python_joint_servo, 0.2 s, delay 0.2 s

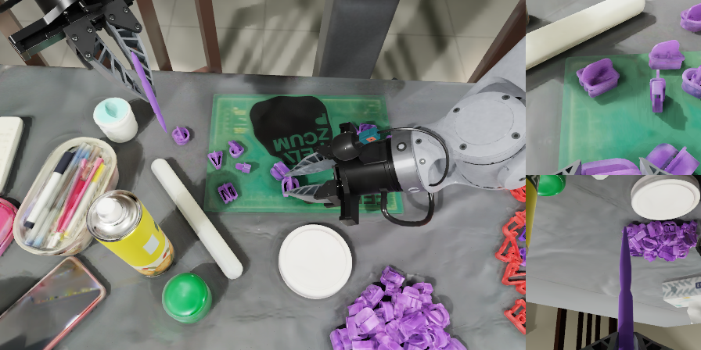R joints -26 16 3 -115 -111 -7 -31, 379 -306 240, 60 56 -57, -68 73 0, 6. L joints 9 -83 50 -65 -84 -20 -26, 387 -145 37, -7 -82 -57, -100 8 1, 27. Camera 624 -191 536, -45 0 -89, 0 100 0
right.servo_j([-0.455, 0.277, 0.058, -2.010, -1.936, -0.115, -0.534])
right.gripper.move(0.006)
left.servo_j([0.164, -1.456, 0.868, -1.136, -1.460, -0.341, -0.457])
left.gripper.move(0.027)

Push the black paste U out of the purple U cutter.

right.gripper.move(0.000)
left.servo_j([0.190, -1.484, 0.871, -1.040, -1.449, -0.363, -0.546])
left.gripper.move(0.000)
